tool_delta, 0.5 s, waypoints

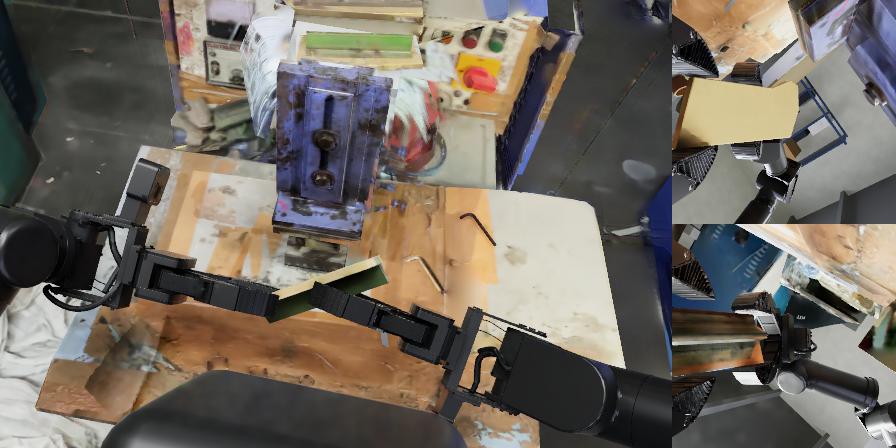R 28 667 405, -94 -10 31, -10 -82 -56, 69. L -24 678 395, 98 3 -22, -10 -82 -56, 60. Camera 841, 6 80 60, 100 -7 0

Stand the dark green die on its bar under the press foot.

R500500498500500500520 L500500500500500500486
